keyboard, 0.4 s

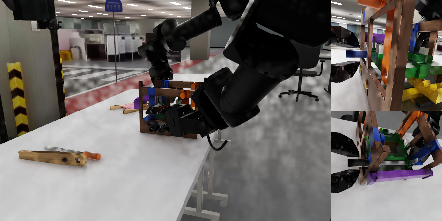R 3 248 1036, 17 77 -62, -86 42 30, 27. L -44 255 832, -65 18 74, 20 98 -7, 28. Camera 318, 0 27 96, 100 0 0

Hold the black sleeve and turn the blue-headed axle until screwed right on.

R> d2 s1 i5 j15 L> r2 k5 l15
